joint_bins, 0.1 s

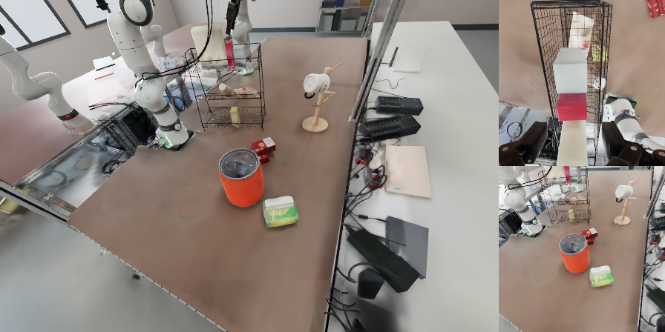R joints 27 4 14 -77 9 61 31, 316 330 513, -36 -11 -93, 25 -97 2, 64. Camera 851 -610 748, -33 56 -76, 91 39 -11

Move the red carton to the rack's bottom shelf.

128 128 128 129 128 128 128 253
